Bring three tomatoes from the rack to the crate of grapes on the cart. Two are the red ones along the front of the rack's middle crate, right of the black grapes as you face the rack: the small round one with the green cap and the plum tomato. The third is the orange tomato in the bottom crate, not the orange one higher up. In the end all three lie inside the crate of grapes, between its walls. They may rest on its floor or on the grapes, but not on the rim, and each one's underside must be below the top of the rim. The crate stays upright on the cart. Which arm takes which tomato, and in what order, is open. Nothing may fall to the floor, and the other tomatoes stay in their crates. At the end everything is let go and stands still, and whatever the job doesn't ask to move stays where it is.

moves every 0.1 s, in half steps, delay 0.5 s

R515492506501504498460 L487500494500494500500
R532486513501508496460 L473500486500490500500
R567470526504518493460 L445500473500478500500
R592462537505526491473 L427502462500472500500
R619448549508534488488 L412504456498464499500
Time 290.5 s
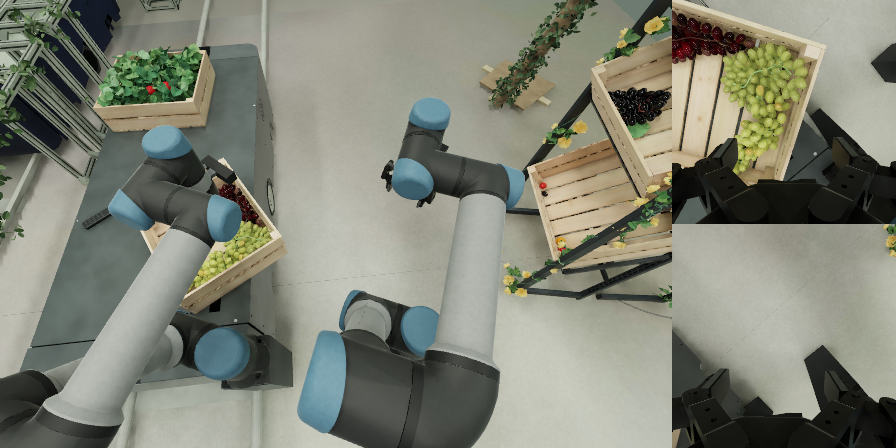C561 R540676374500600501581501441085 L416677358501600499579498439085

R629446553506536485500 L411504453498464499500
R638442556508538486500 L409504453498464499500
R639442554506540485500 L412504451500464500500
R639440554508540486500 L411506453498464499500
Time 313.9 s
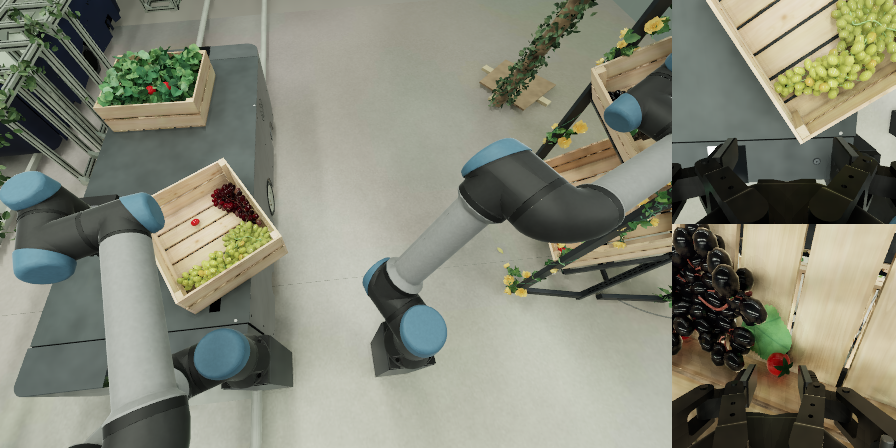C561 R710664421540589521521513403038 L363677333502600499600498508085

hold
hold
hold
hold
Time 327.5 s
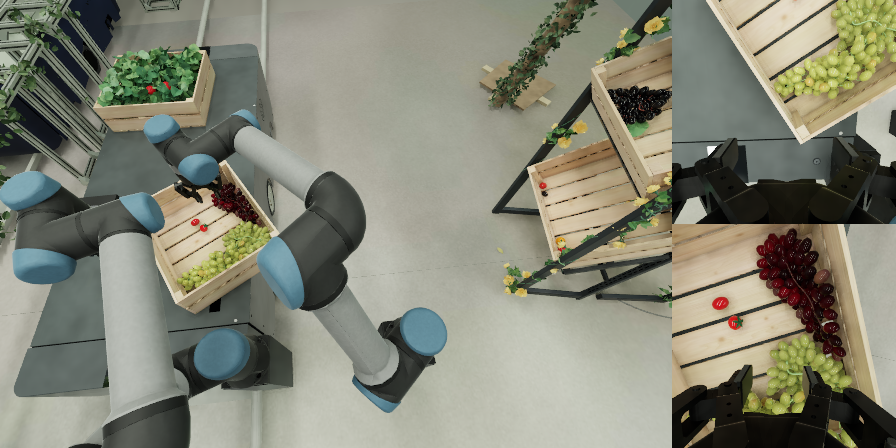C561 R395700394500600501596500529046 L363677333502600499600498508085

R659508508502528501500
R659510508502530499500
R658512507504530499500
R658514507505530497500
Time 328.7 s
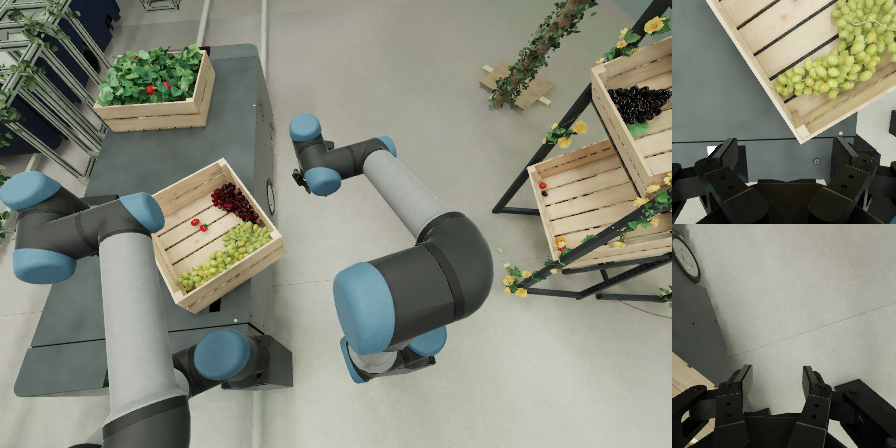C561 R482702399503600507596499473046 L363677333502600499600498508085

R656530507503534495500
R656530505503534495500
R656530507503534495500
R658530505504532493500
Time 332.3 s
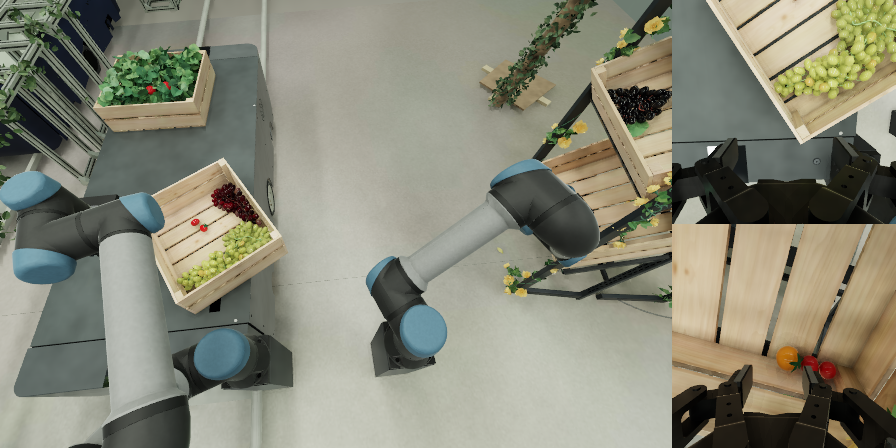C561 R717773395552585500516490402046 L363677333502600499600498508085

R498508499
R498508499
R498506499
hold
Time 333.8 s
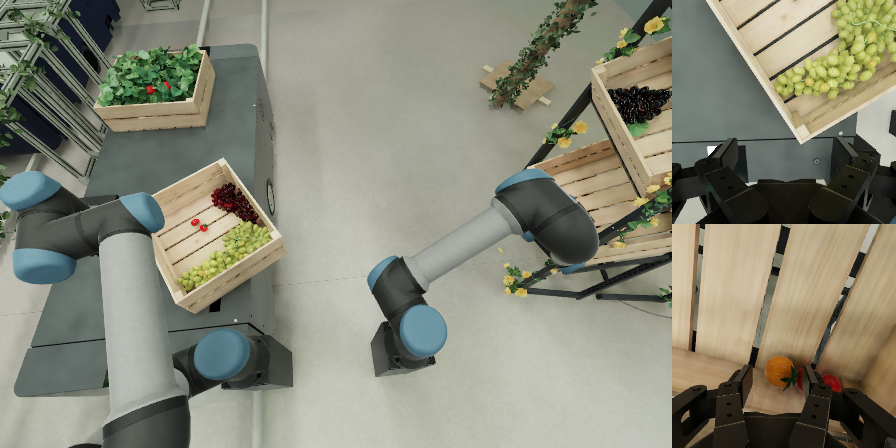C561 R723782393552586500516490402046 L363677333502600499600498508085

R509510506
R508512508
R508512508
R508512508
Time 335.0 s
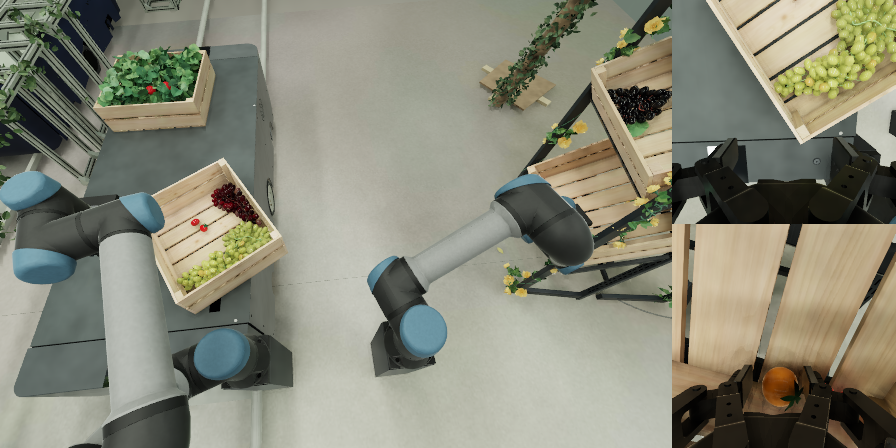C561 R727789395552585500516490402046 L363677333502600499600498508085

R498498499500500500460
R498498499500500500460
R498496499500500500466
R500496500500500500467
R500496500500500500467
hold
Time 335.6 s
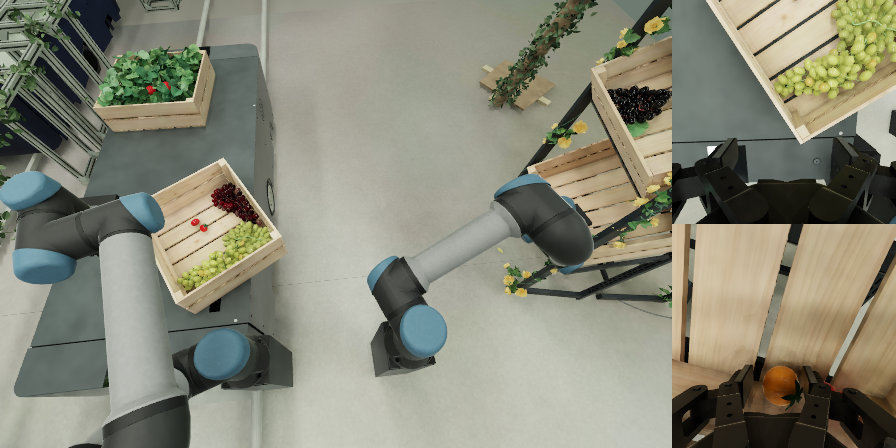C561 R726789396552586500516490402039 L363677333502600499600498508085

hold
R491482502
R482468504
R461438508501498498490
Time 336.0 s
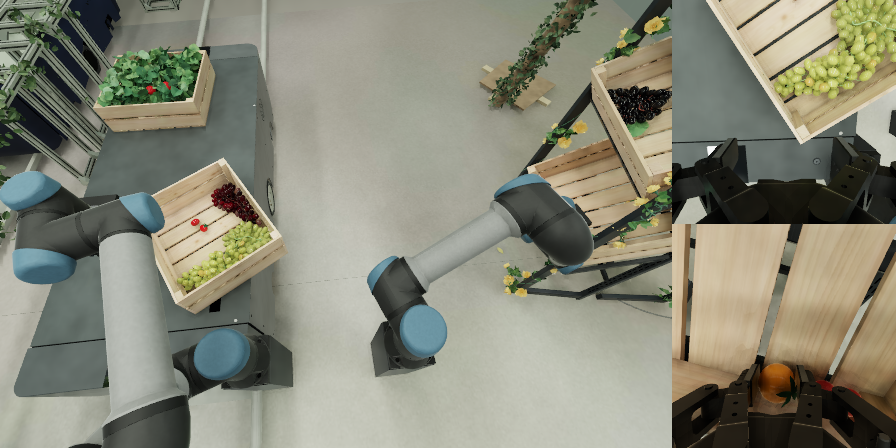C561 R726789395552586500516490402033 L363677333502600499600498508085

R445418510
R418392511
R406382510
R389380512499500502490
R385388512501502504490
R372402513502502509490
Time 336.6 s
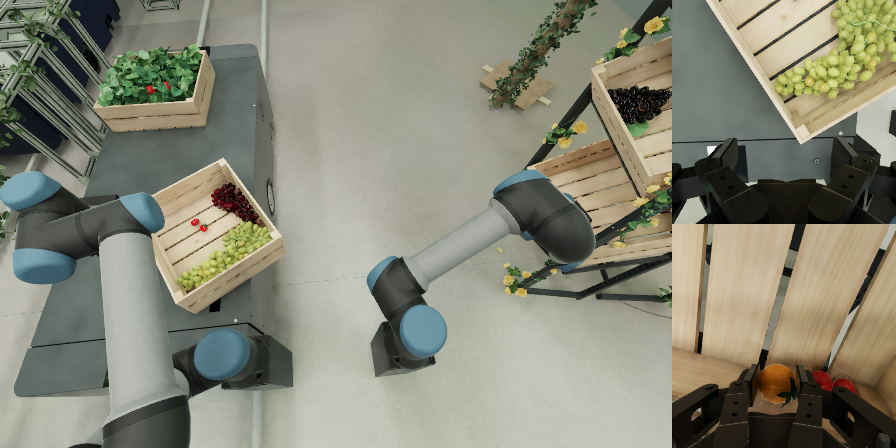C561 R722782396552585500517490402033 L363677333502600499600498508085

R366414512505504512490
R358424513504504516490
R354430512506504516490
R352436512504502516490
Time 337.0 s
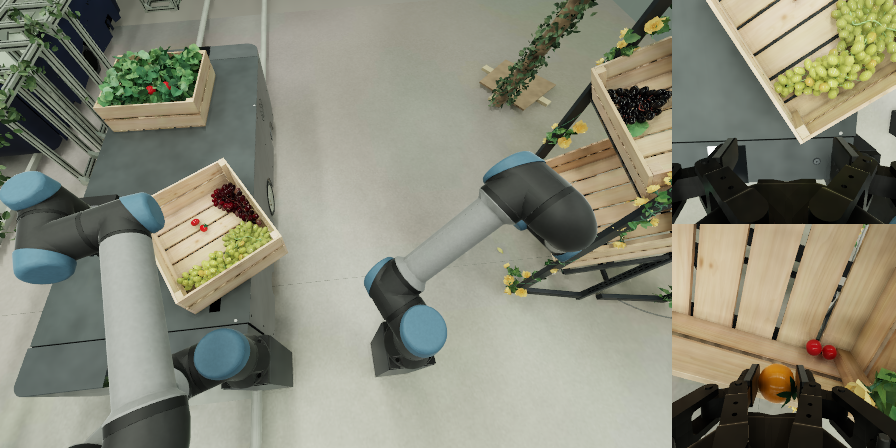C561 R704762398551586500517490402033 L363677333502600499600498508085

R351440508504498516490
R348446505502492515490
R344452502501488513490
R343458497499486510490
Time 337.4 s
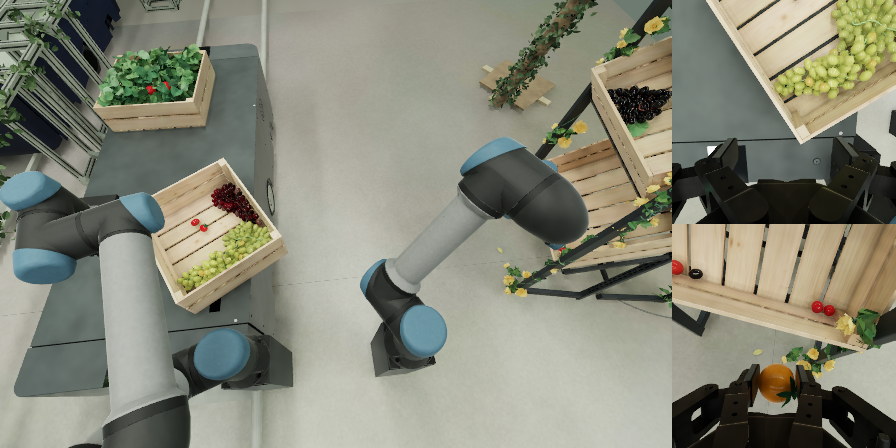C561 R679746401544590501515493401033 L363677333502600499600498508085

R344460495497482510490
R342462493497478510490
R342464493498476508490
R342468488498476508490
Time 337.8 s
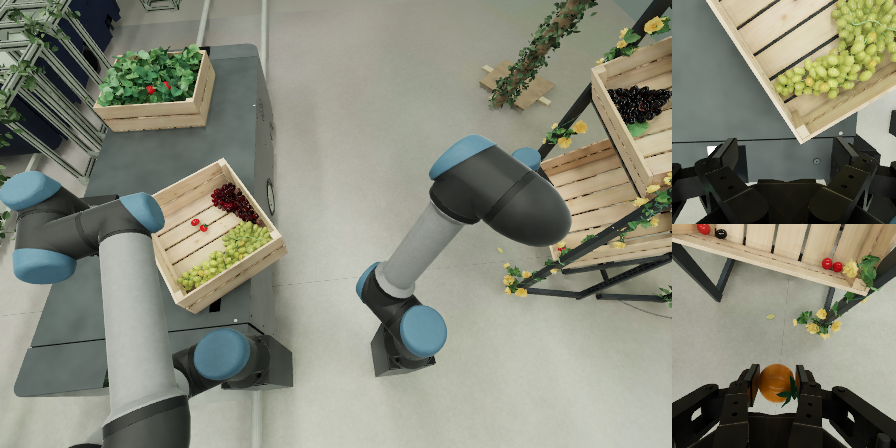C561 R651736402535594503518497402033 L363677333502600499600498508085

R342470488496474507490
R340474486496470507490
R340474486495468505490
R341476484495468505490
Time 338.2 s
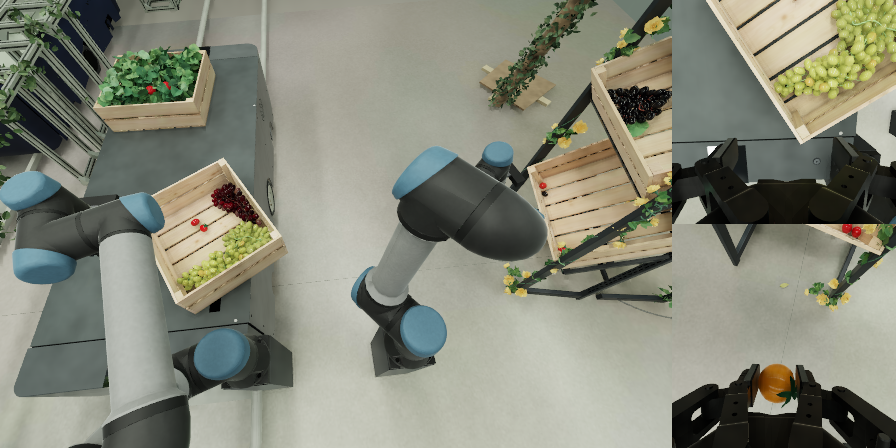C561 R622728401529596506530497405033 L363677333502600499600498508085

R341476484495468505490
R341476482497466505490
R341476482497466505490
R343476485495466505490
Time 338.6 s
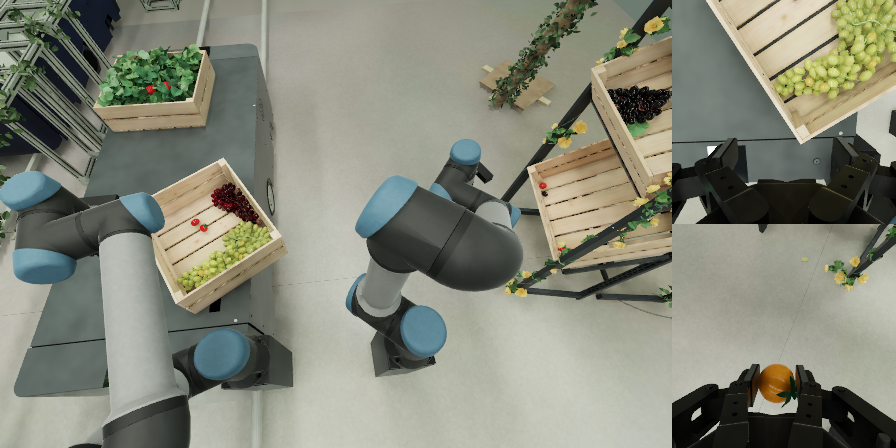C561 R593723399523597508546496411033 L363677333502600499600498508085

R341478484494468507490
R341476484494468507490
R341474484497468505490
R342472486495466505490
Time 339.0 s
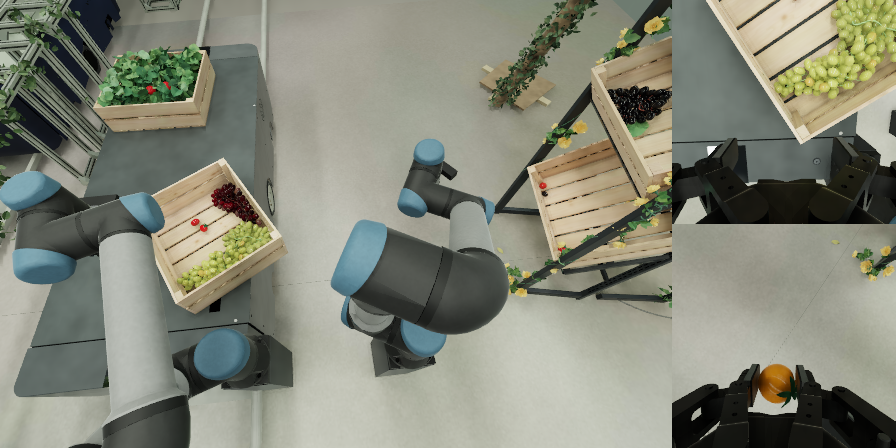C561 R564718396519598510564495423033 L363677333502600499600498508085

R342472486497466505490
R342474486495468505490
R340474486497468505490
R340476488495468505490
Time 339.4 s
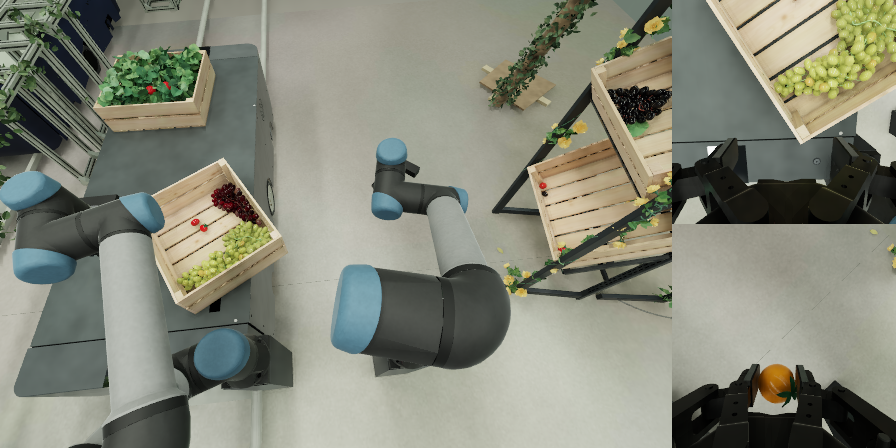C561 R538715393514599509577495436033 L363677333502600499600498508085

R340478486495468505490
R340482486495470505490
R340482486495470505490
R340486486497470503490
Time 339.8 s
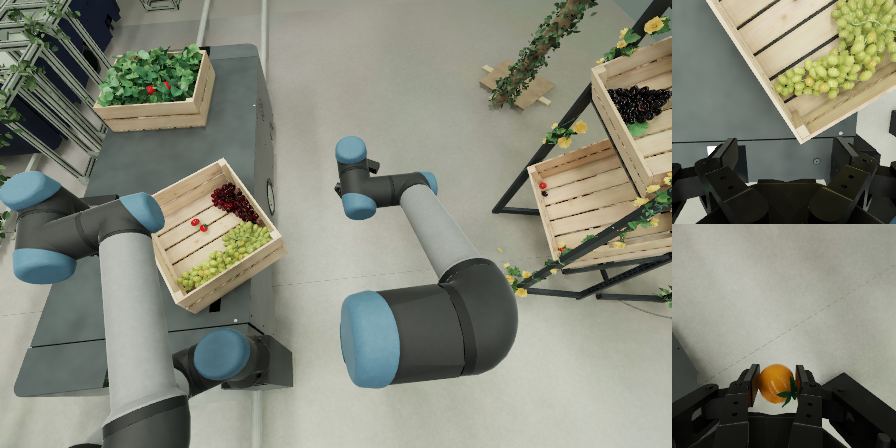C561 R506710389508599508590496456033 L363677333502600499600498508085

R338488485495470503490
R339490484496470501490
R338492485496472501490
R339496484498472501490
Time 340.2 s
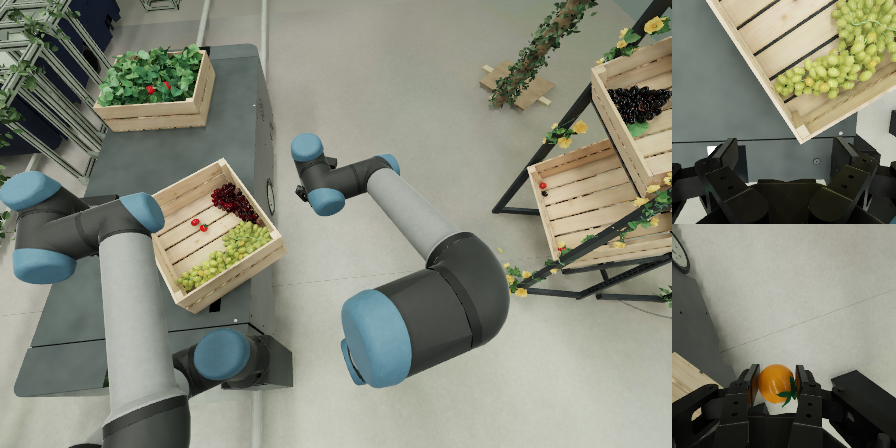C561 R476706387504600506597498475033 L363677333502600499600498508085

R338498485498472501490
R339500484496470501490
R338502485496472499490
R341514484496472499490
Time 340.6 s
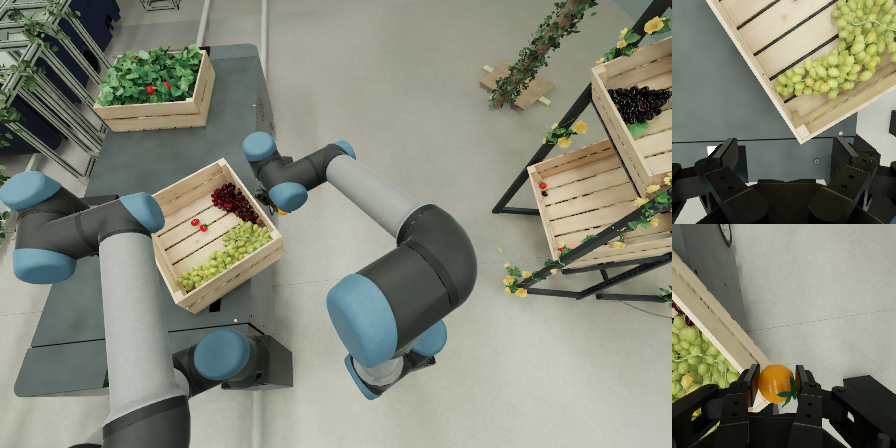C561 R447703384502600504600499494032 L363677333502600499600498508085

R343526485496472499490
R351552485496474501490
R357570486498478501490
R375602487498482499490
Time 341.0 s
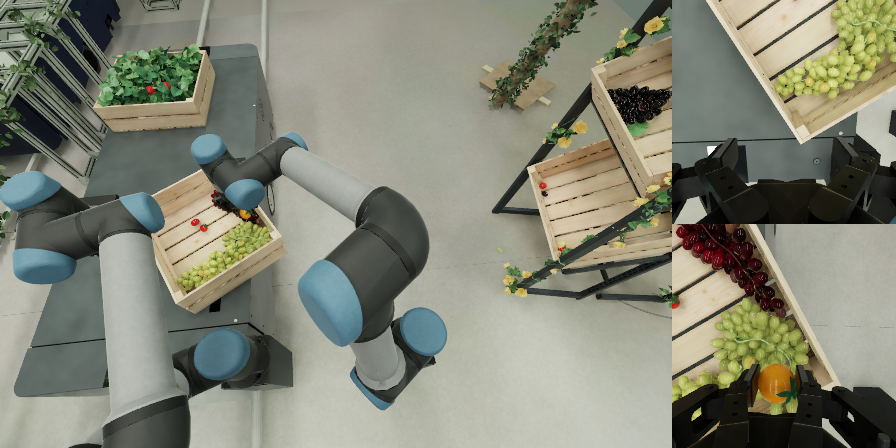C561 R418702381501600503599499513032 L363677333502600499600498508085

R389618489498486499490
R419632493498490499490
R437630495500494500490
R459614497
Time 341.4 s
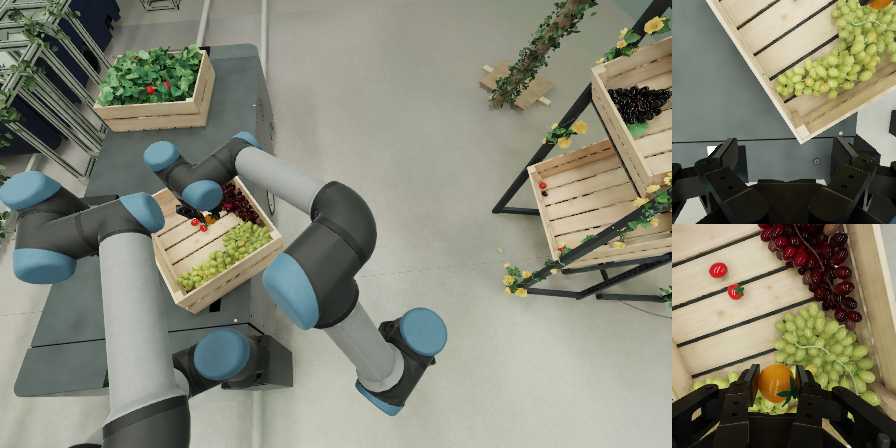C561 R389708378500600501596499529032 L363677333502600499600498508085

R469598498
R484568500
R488550499
R494524500
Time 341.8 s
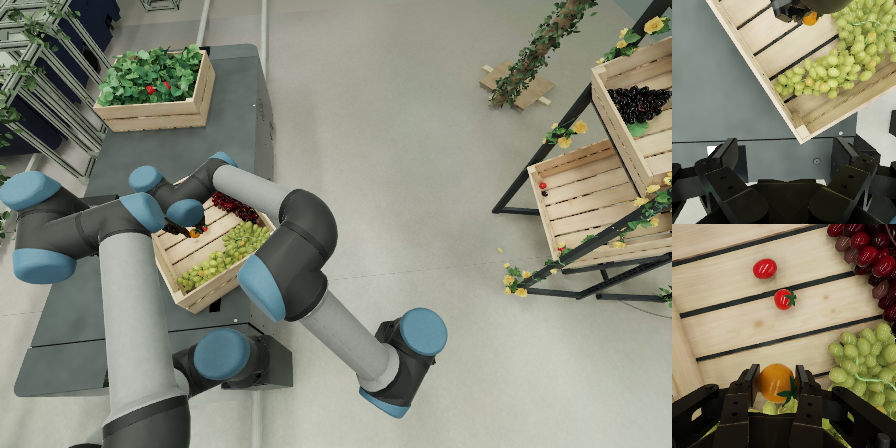C561 R372726376500600500593500536032 L363677333502600499600498508085

R496514499
R498504501
R498504501
hold
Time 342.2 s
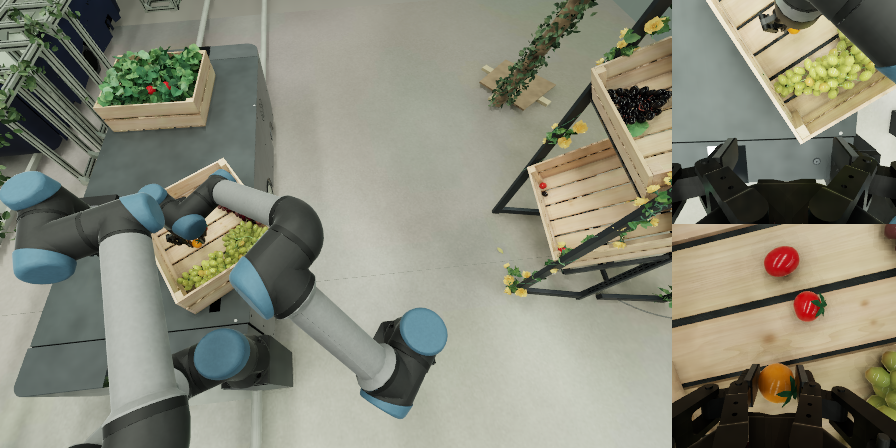C561 R366744376501600500593499538032 L363677333502600499600498508085

hold
hold
hold
R500500500500500500515
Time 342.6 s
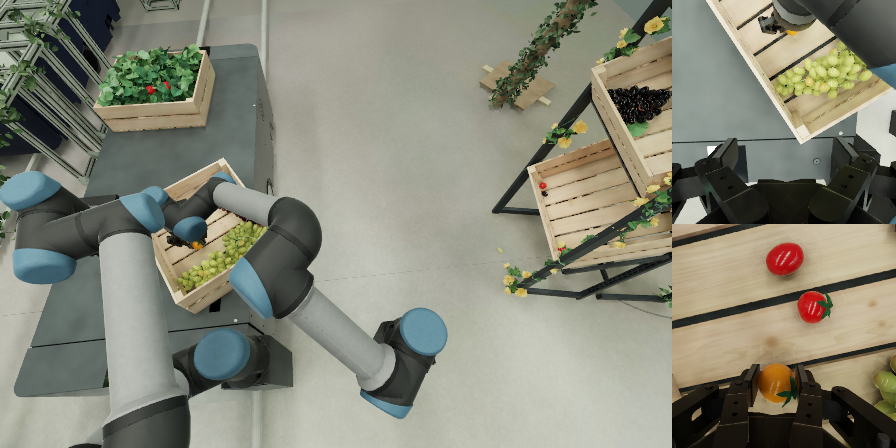C561 R366747375501600500593499538032 L363677333502600499600498508085

R500498500500500500515
R500498500500500500515
R500496500500500500511
R502480501
R504464501
R508424502
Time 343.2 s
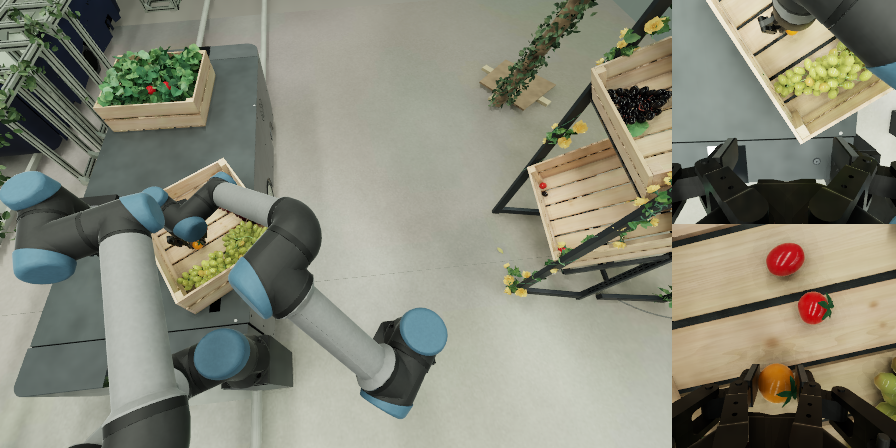C561 R366747376501600500593499538035 L363677333502600499600498508085

R510396503
R512370503
R514364504
R512378503
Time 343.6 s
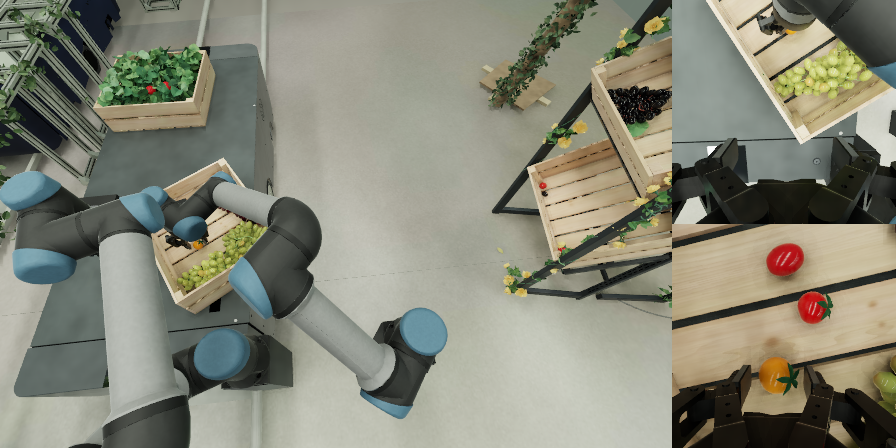C561 R366746375501600500593499538048 L363677333502600499600498508085

R511396505
R507428504
R507444504
R504470501
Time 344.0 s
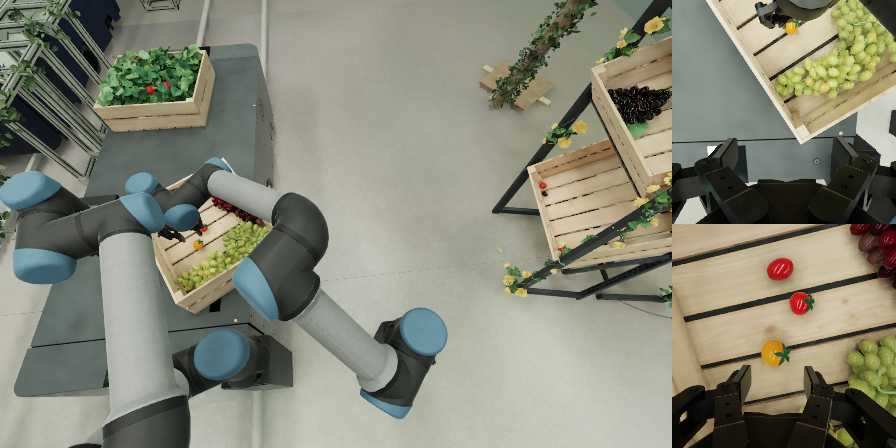C561 R367728375501600500593499538048 L363677333502600499600498508085

R503482503
R501490502
R501490502
R502494501
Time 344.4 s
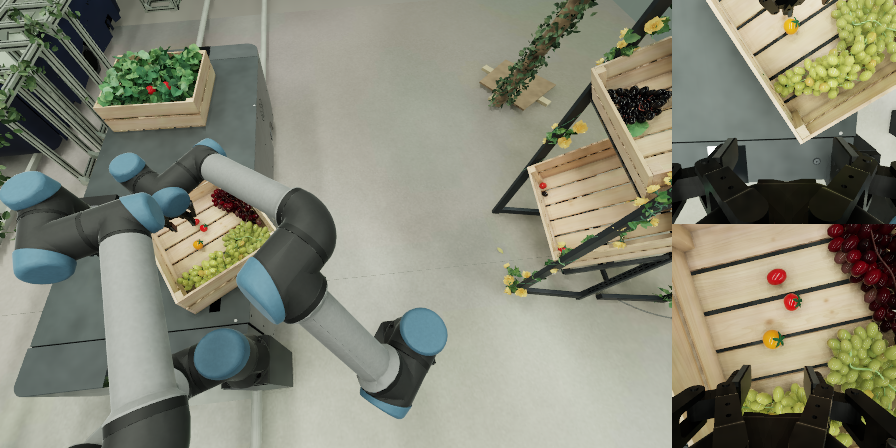C561 R369712376501600500593499538048 L363677333502600499600498508085

hold
hold
hold
hold
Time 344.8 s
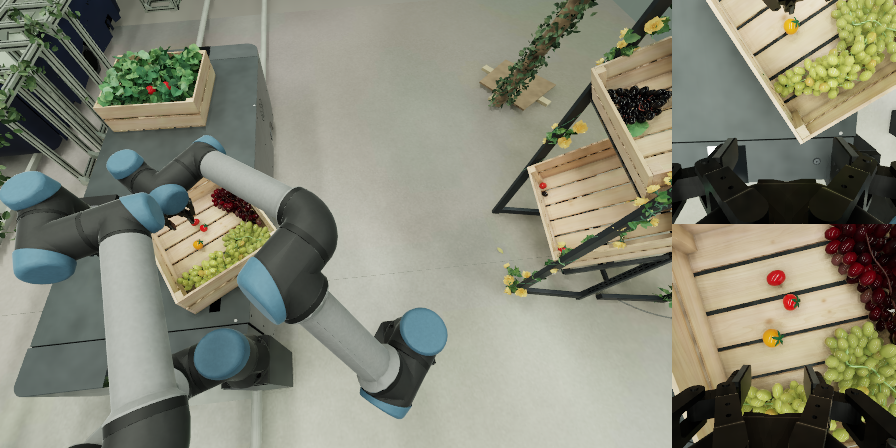C561 R369710376501600500593499538048 L363677333502600499600498508085

hold
hold
hold
hold
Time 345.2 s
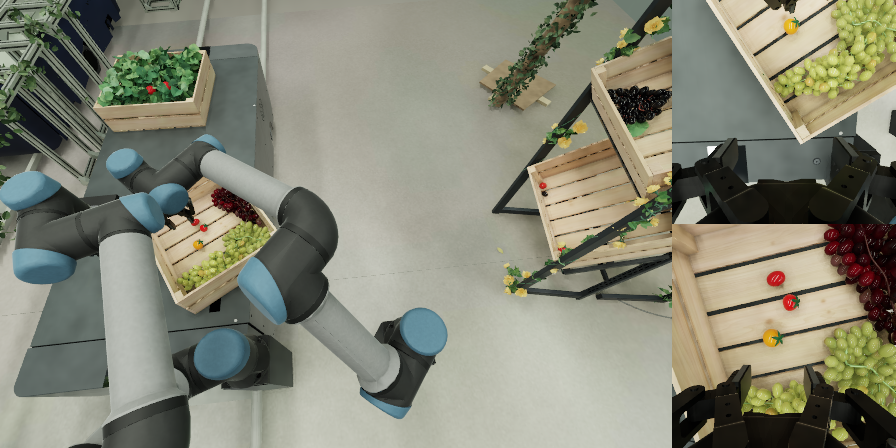C561 R369709376501600500593499538048 L363677333502600499600498508085

hold
hold
hold
hold
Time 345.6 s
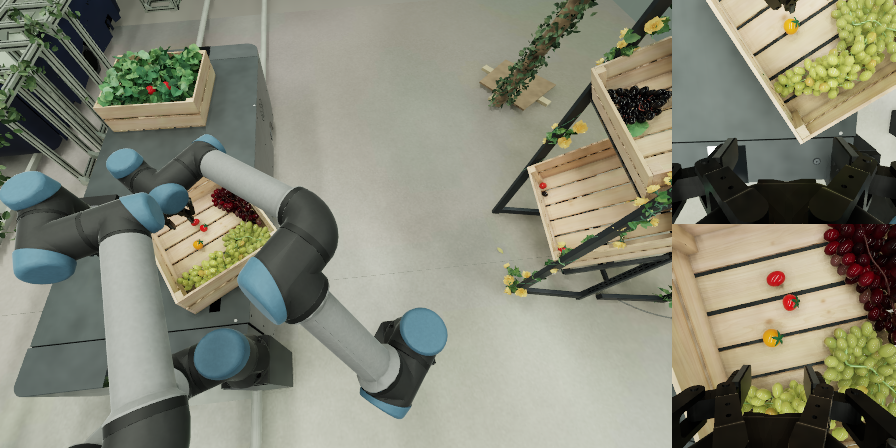C561 R369709376501600500593499538048 L363677333502600499600498508085

hold
hold
hold
hold
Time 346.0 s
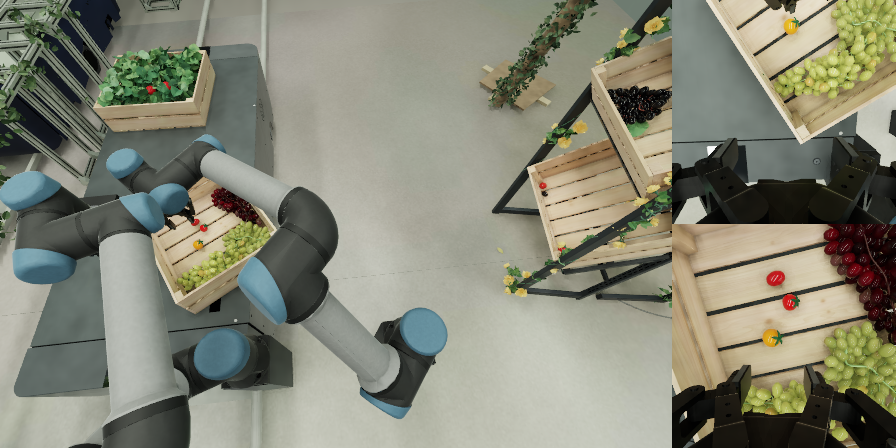C561 R369710376501600500593499538048 L363677333502600499600498508085

done
